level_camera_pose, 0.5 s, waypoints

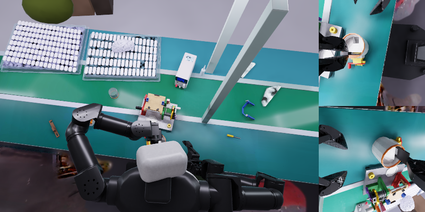R 140 1330 201, -35 69 63, 31 -55 77, 58. L -32 1257 228, -1 100 1, -100 -1 -5, 9. Camera 1389, 0 94 34, 100 0 0
R535833300465569563531445577058 L492814307499600501400499495009

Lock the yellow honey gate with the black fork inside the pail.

R535833300465569563531444577058 L492816307499600502400499495000
